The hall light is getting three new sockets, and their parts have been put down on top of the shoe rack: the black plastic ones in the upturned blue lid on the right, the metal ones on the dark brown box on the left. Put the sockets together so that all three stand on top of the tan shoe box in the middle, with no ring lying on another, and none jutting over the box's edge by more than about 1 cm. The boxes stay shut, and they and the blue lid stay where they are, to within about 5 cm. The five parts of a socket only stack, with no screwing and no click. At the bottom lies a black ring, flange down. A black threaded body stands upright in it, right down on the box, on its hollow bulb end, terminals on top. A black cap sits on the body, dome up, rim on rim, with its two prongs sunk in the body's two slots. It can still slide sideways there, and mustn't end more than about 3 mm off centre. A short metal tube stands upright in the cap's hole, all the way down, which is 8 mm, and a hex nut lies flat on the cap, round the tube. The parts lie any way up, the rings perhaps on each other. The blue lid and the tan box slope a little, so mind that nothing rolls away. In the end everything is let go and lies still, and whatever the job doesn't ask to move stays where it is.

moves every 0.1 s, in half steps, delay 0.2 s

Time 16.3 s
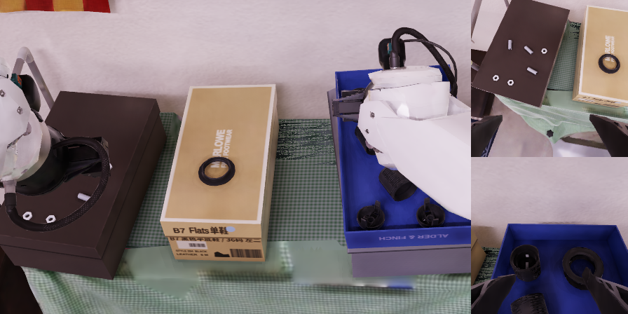C551 R526691428502568573600501496069e566636316 L426662383498590544600500505088e410596279

R523510506500504500500
R521510506502506500500
R521510506
R516508502500504500500
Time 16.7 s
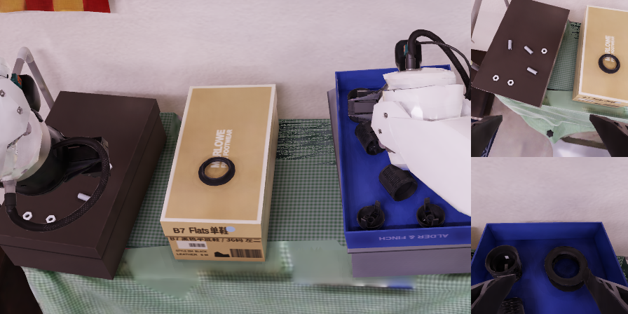C551 R531693429505568573600501492069e568637316 L426662383498590544600500505088e410596279

R516508502
R517508504500504500500
R517506504
R514506503500504498500
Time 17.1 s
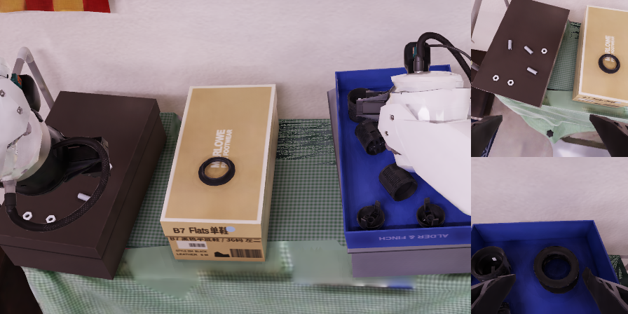C551 R534694430507568573600501490069e568638316 L426662383498590544600500505088e410596279

R508504501
R504502502
hold
hold
